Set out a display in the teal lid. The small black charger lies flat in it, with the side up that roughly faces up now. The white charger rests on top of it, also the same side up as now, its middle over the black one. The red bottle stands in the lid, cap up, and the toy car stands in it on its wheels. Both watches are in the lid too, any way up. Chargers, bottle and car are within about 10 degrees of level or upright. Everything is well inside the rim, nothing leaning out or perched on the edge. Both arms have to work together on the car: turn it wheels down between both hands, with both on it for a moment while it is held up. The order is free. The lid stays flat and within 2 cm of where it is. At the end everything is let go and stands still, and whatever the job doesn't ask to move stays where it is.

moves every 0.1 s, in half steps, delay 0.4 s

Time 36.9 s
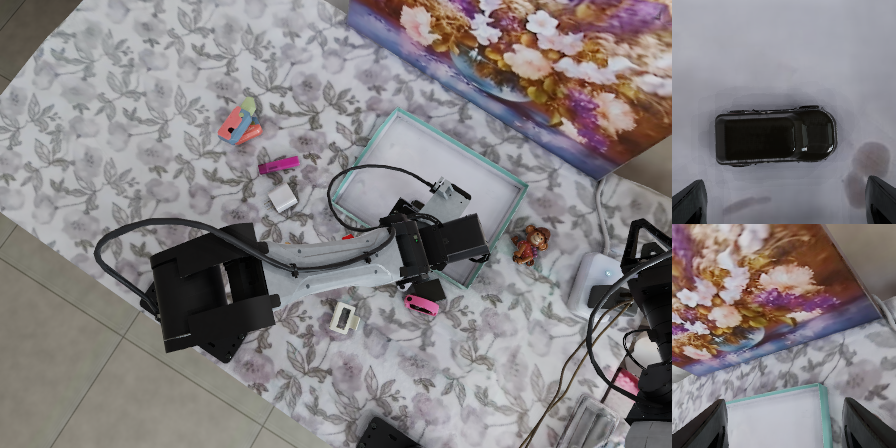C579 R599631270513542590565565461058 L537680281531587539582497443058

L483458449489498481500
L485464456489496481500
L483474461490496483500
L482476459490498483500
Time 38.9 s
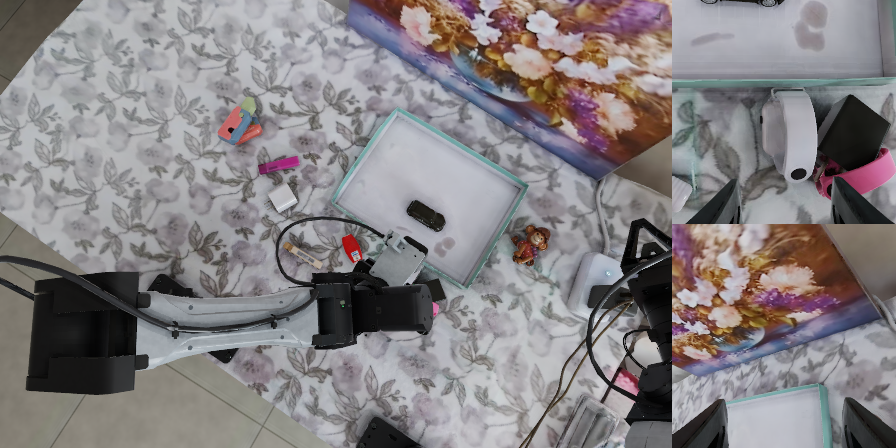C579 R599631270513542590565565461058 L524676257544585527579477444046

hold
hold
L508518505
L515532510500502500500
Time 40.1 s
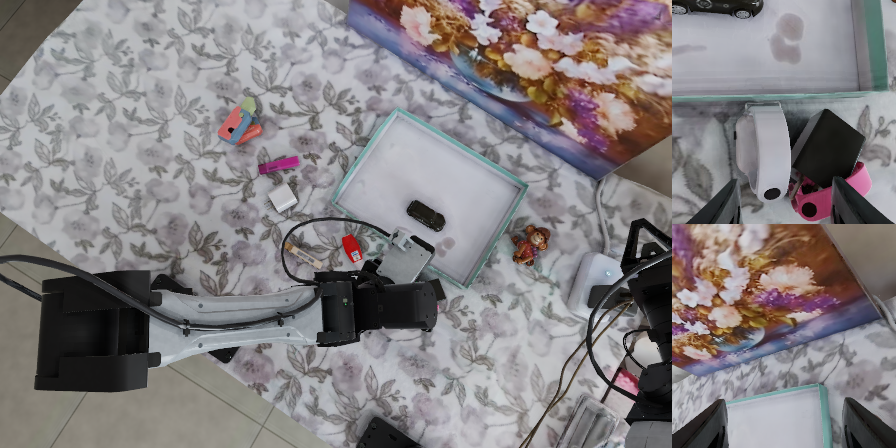C579 R599631270513542590565565461058 L529676257551582525577469444046

L503534512501502506500
L503532512501502506500
L500528512501502506500
L499522510
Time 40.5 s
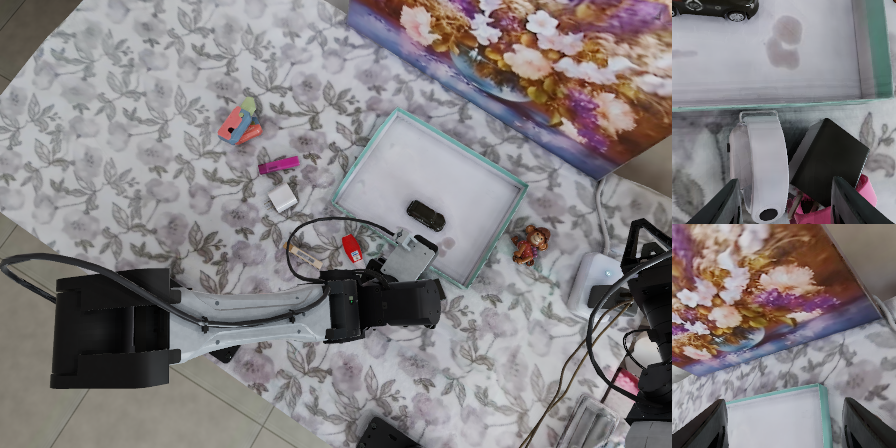C579 R599631270513542590565565461058 L531679258551582525576469443046

L496518509
L496518509503500505500
L494518509501500506500
L494518509501500506500
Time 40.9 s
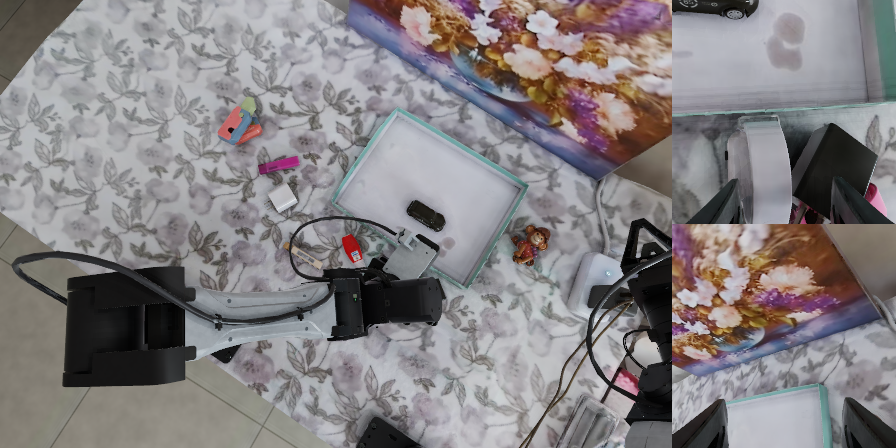C579 R599631270513542590565565461058 L531681259551582525576470443046

L494512506
L497506502
hold
hold
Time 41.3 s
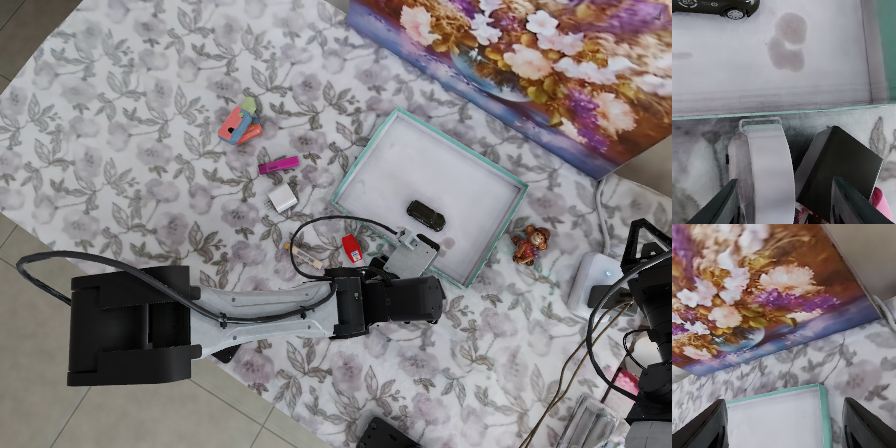C579 R599631270513542590565565461058 L531682259550583525577470443046

hold
L498502501500500500460
L499502498500500500460
L500500500500500500476
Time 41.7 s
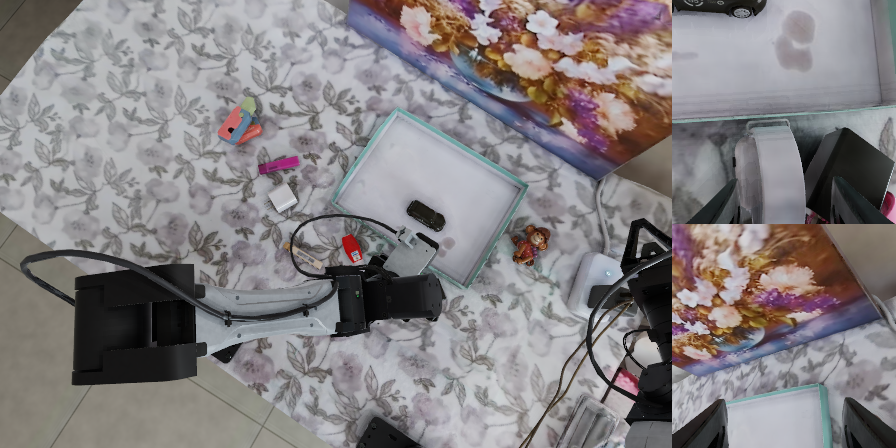C579 R599631270513542590565565461058 L531683260550583525577472443046

L500500500500500500482
L500500500500500500482
L500500500500500500482
L500476500
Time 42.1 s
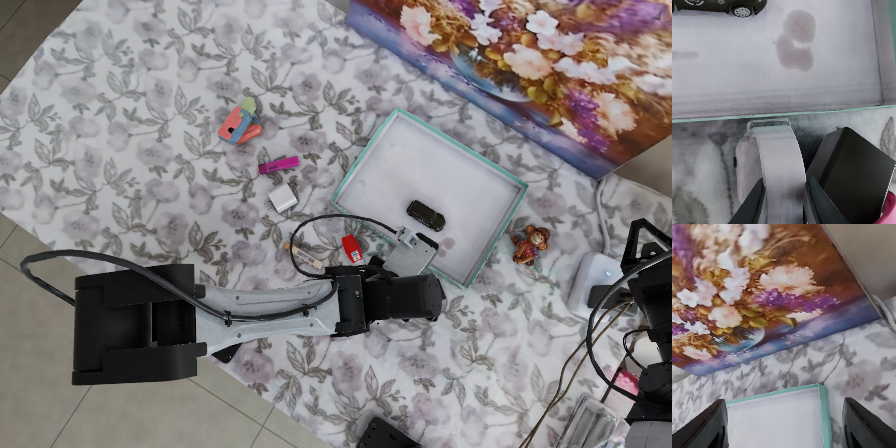C579 R599631270513542590565565461058 L531683260549583525577472443019

L500452500
L505426504
L512402512
L535402530503498498490
L544420546
L549452557505498504490
L547484558503500510490
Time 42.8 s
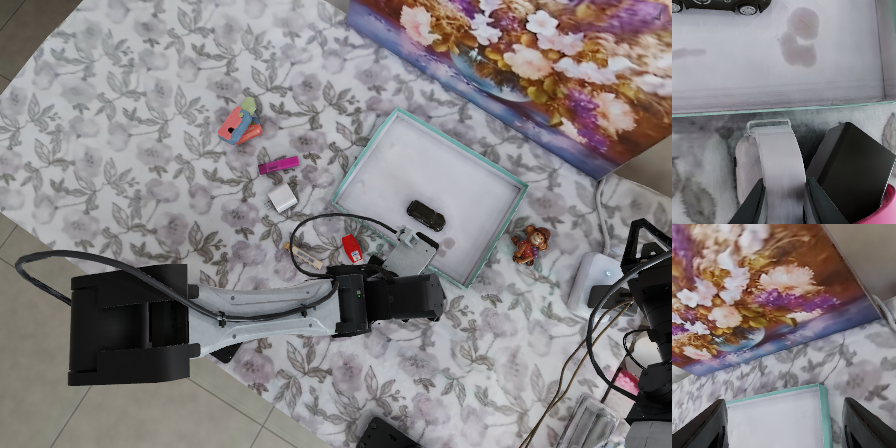C579 R599631270513542590565565461058 L531679260547585525578474443019

L549500557503500512490
L555494556503500510490
L559484558506500506490
L560480557505500504490
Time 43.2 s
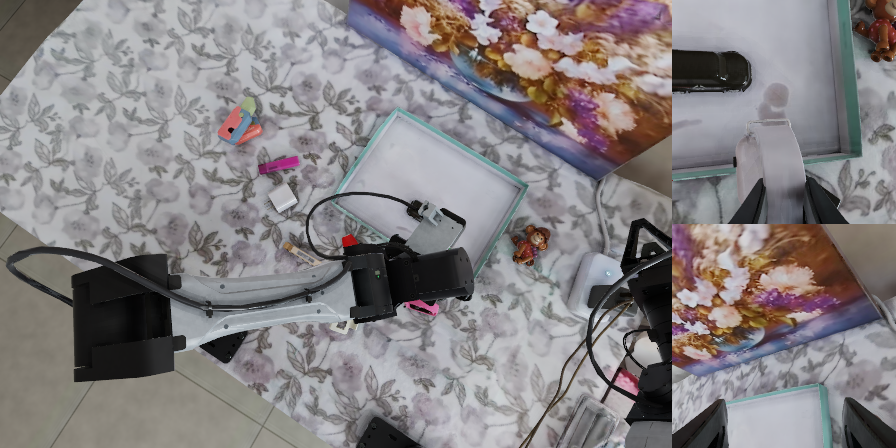C579 R599631270513542590565565461058 L538669268548583528578473444019

L557480559506500506490
L556484562506500506490
L554490561505500509490
L550494559505500509490
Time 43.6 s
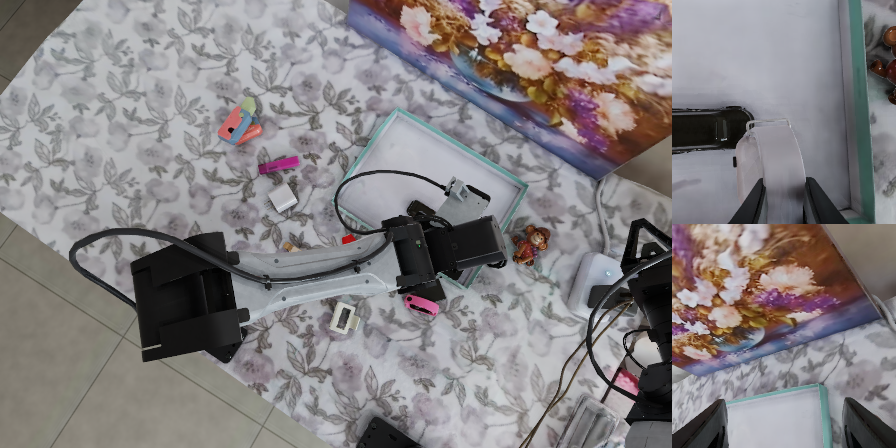C579 R599631270513542590565565461058 L547671277543585530581479445019

L531494540504500507490
L517510527503500505490
L509520518
L517524520
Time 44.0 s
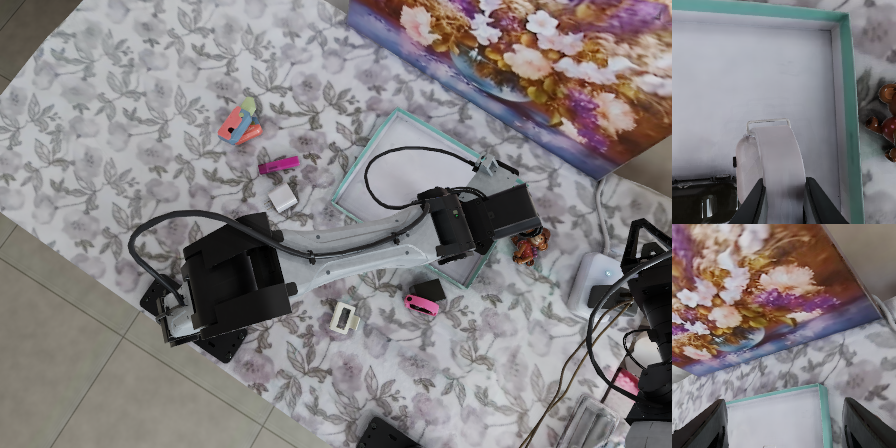C579 R599631270513542590565565461058 L559671289541585533582482445019

L519514519504498500490
L519504516504498495490
L520494514505498492490
L519492512505498492490
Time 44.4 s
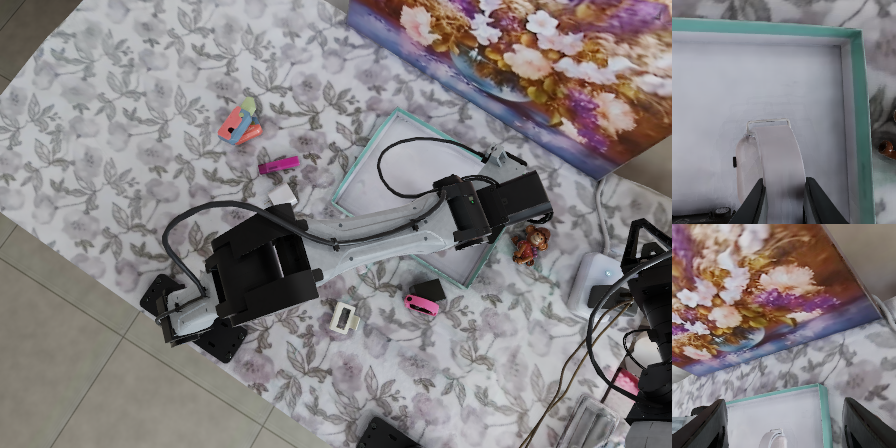C579 R599631270513542590565565461058 L560676291537587533582486445019

L516500511506498494490
L511504510504498495490
L508508509
L505512509
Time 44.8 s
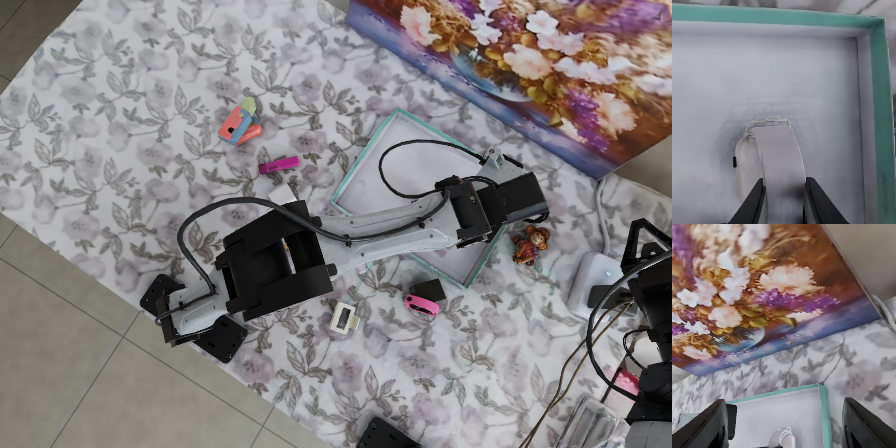C579 R599631270513542590565565461058 L561679292537587533582486445019

L504512507
L504508507
L504504507
L504500507
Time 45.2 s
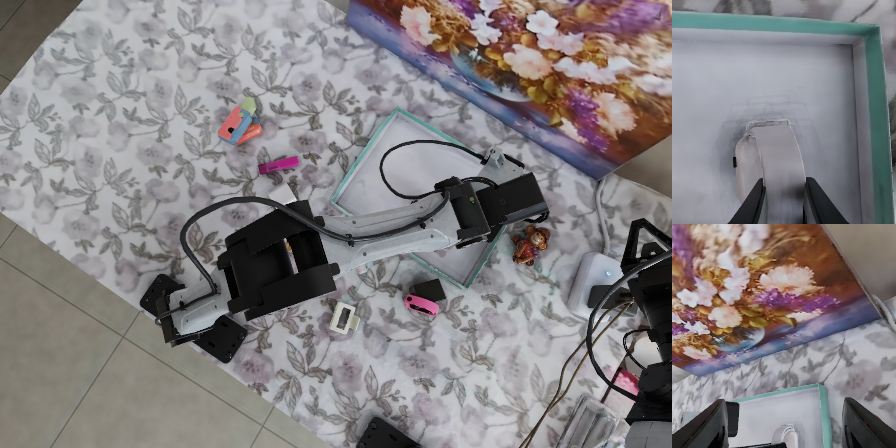C579 R599631270513542590565565461058 L562680292538586533582485445019

L502500508
L501500506
L501498506
L502498503
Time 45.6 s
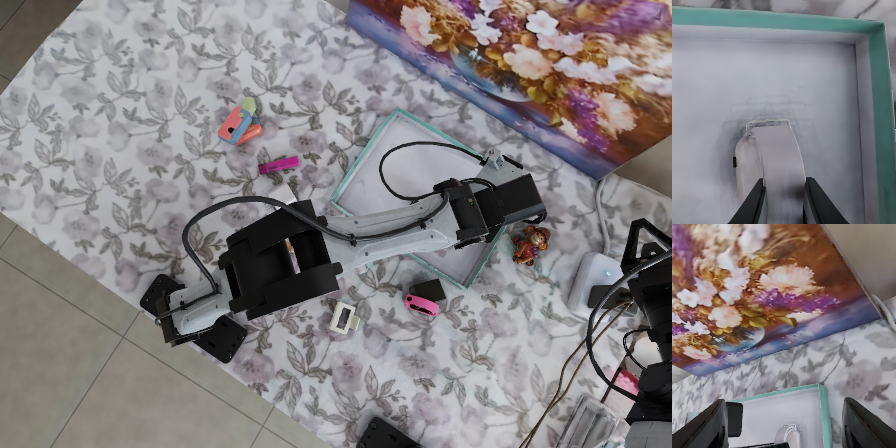C579 R599631270513542590565565461058 L562681293539586533582485445019

hold
hold
hold
L503496501
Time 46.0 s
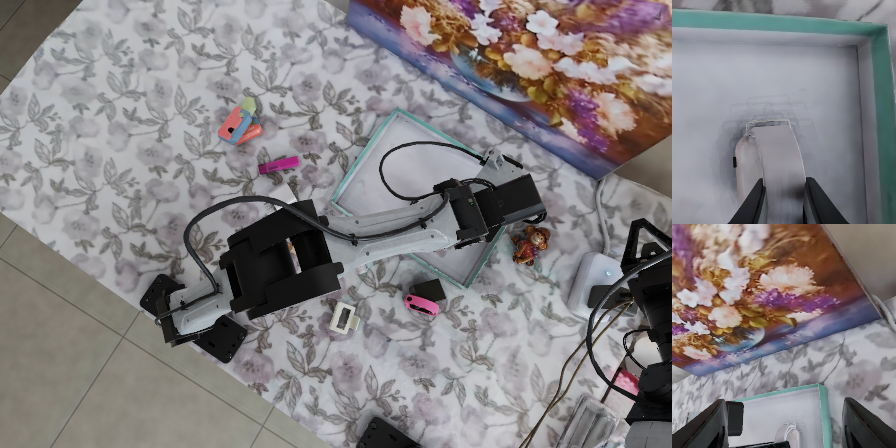C579 R599631270513542590565565461058 L562682293538586534582485445019

L503496501
L503496501
L503496501
L503496501500500500522
L501496502500500500522
L501496502500500500519
L499500498
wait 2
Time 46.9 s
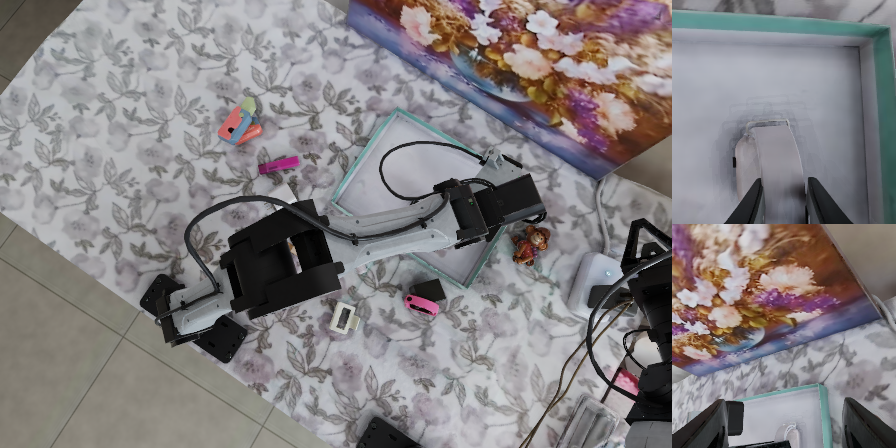C579 R599631270513542590565565461058 L563681293539586535582485445039

L490478492
L484456486
L469446477502514508500
L461432470505526511500
L455430469508536516500
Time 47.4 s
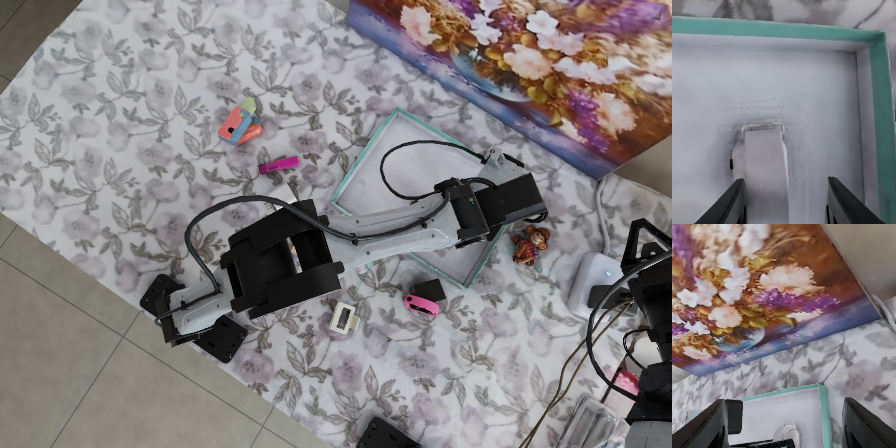C579 R599631270513542590565565461058 L562681294538586535582485445040

L450448465506544522500
L446474461505548527500
L442496458503552531500
L441498456501552532500
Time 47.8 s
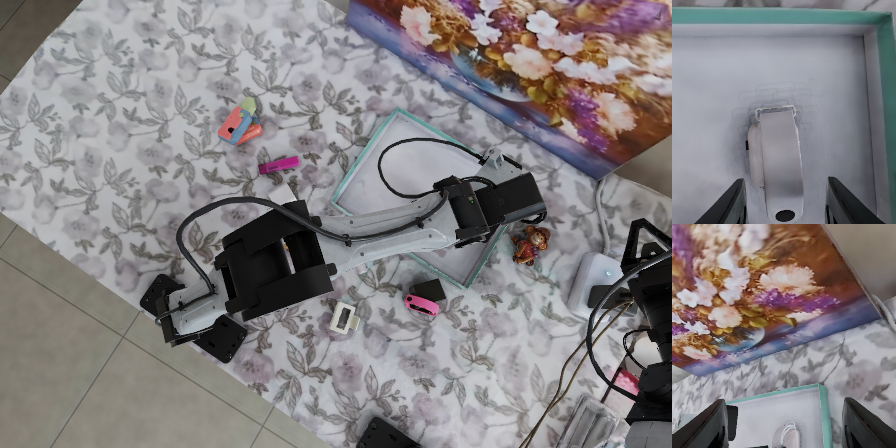C579 R599631270513542590565565461058 L559678292535587534580490441040

L445490459502554529500
L447484460503554528500
L447482460503554528500
L447484460503554528513
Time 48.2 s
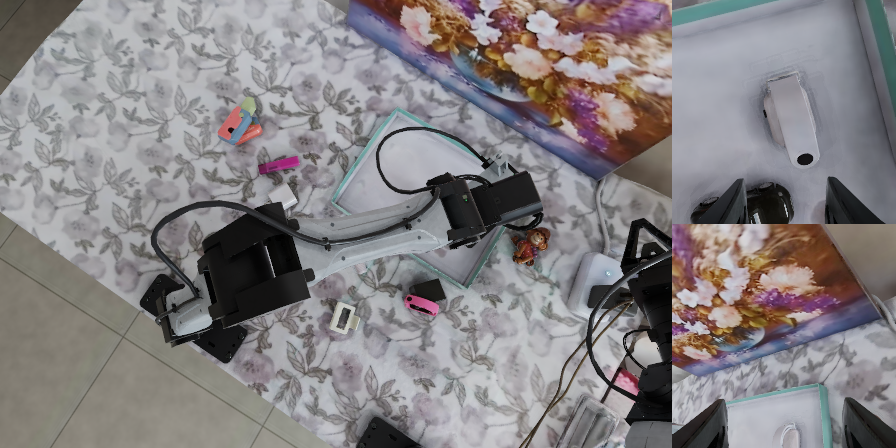C579 R599631270513542590565565461058 L552675290531590531567502426040

L446488461502552529513
L445488459502554529507
L443488457502554529500
L443486457503554528500
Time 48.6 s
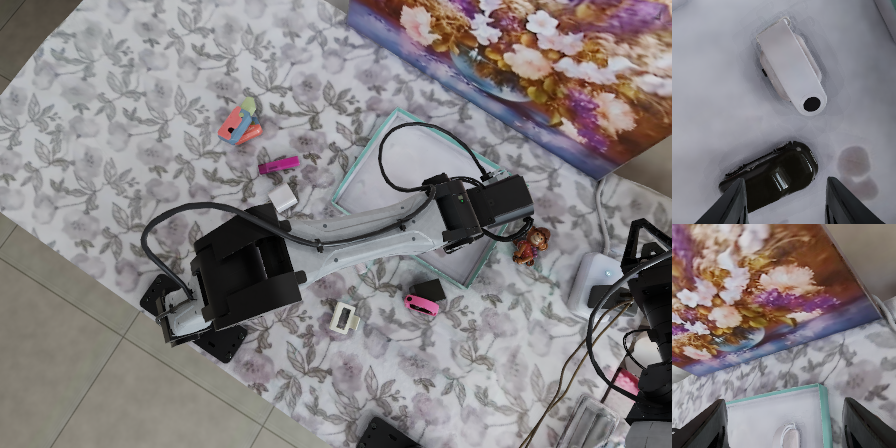C579 R599631270513542590565565461058 L545676287522594527545514412046

L443486457503554528500
L444484462503552528500
L442486463503552528500
L441486465504552530500
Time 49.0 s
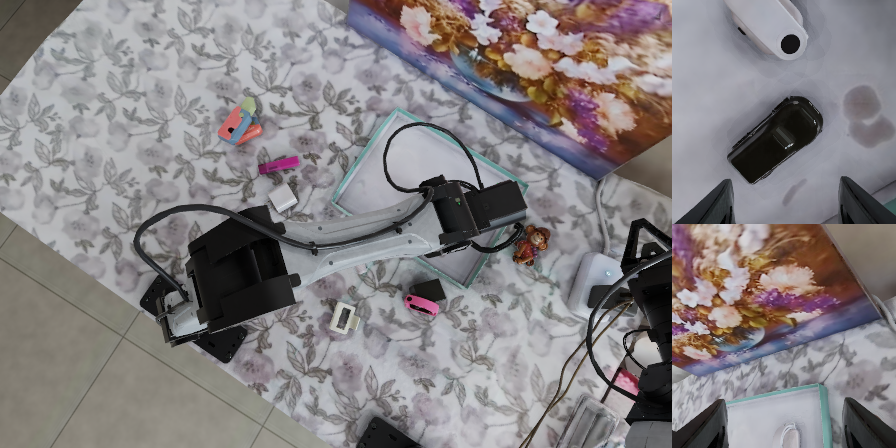C579 R599631270513542590565565461058 L539676284515596524524520405053

L439486465504552530500
L440486464504552530500
L439486465504552530500
L440486466504552530500
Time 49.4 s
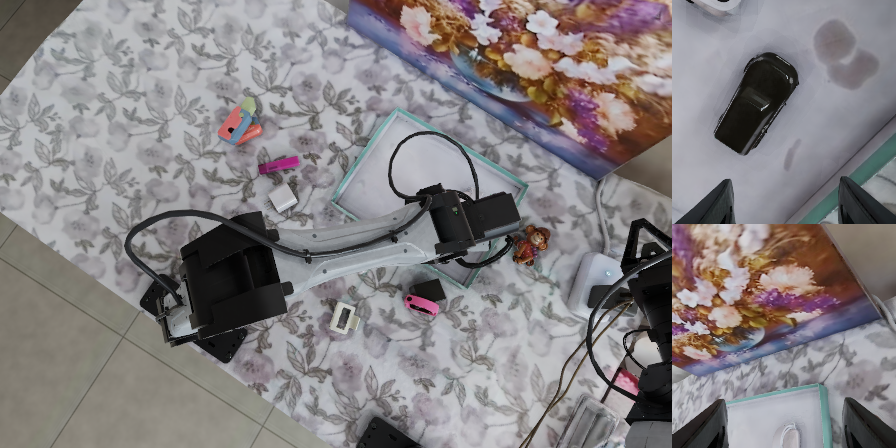C579 R599631270513542590565565461058 L533677281507597524494524403053

L439486469504552530500
L439486469505550532500
L439486469505550532500
L438488467505550532500
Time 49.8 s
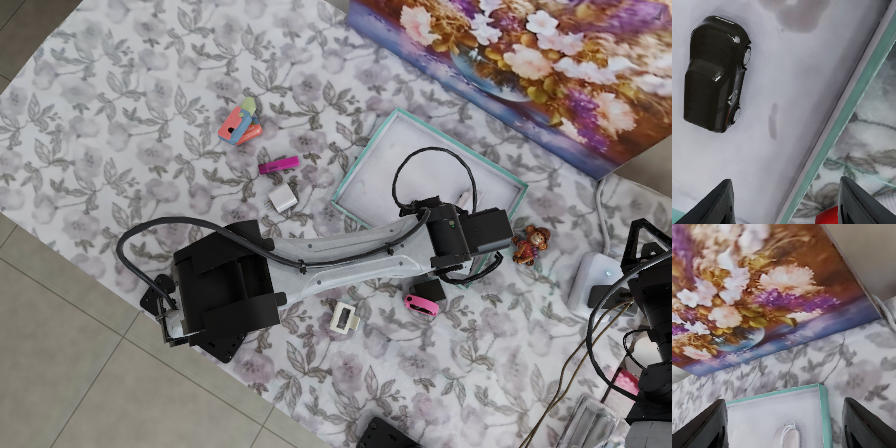C579 R599631270513542590565565461058 L526677277499597526468524408053

L436488469504550533500
L436490471504550533500
L439490474504550533500
L450490479503536524500
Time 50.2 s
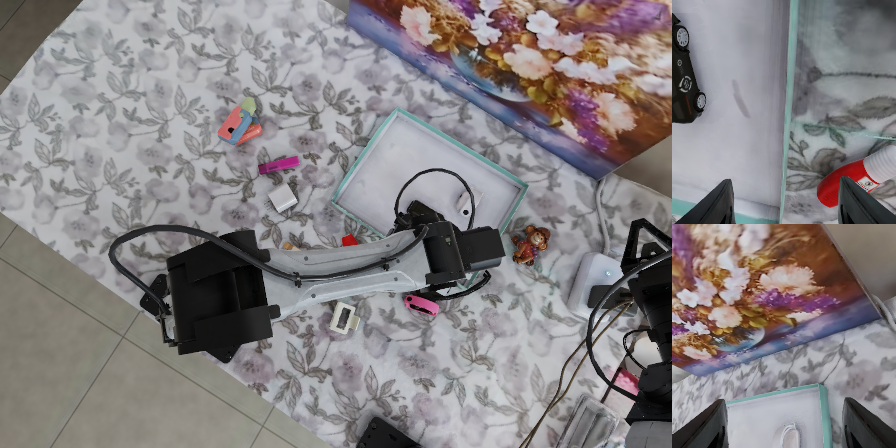C579 R599631270513542590565565461058 L520677274492595530445521419053

L454492481502534522500
L456494482501532521500
L456496482501532521500
L462496481501530518500
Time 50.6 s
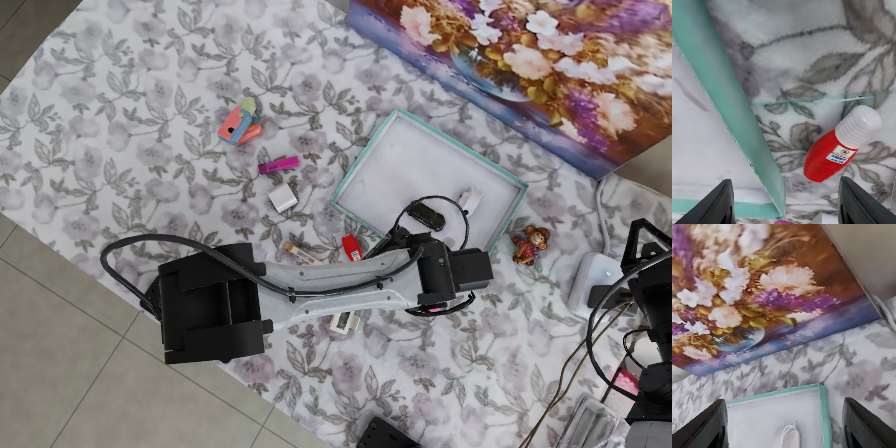C579 R599631270513542590565565461058 L515678272487593535428515433053

L466498483501526518500
L470500485502524515500
L471502487502524515500
L471502487499522514500
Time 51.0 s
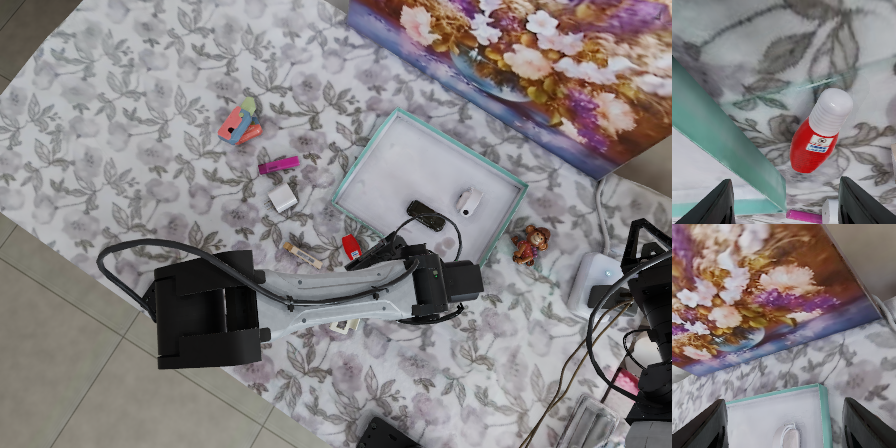C579 R599631270513542590565565461058 L511679270483591539417508445053

L477498488499516510500
L479494489499510505500
L479494489499506505500
L479492489499504505500
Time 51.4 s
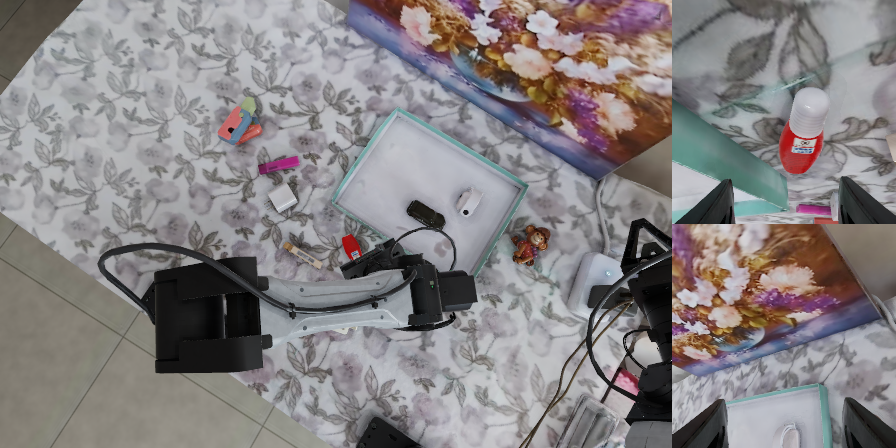C579 R599631270513542590565565461058 L509680270482589542412504453053

L481492488498504504500
L482492490
L484492493
L490496495
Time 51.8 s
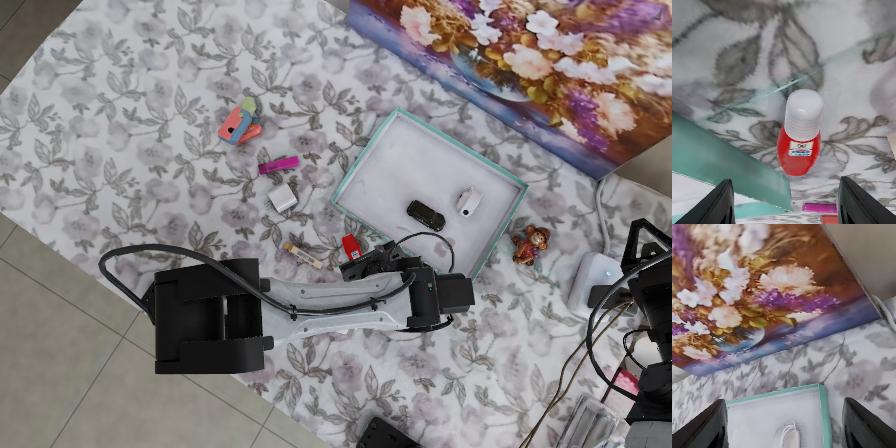C579 R599631270513542590565565461058 L509681270482589543410502457053

L493500497
L495502496
L496502498
L499502498
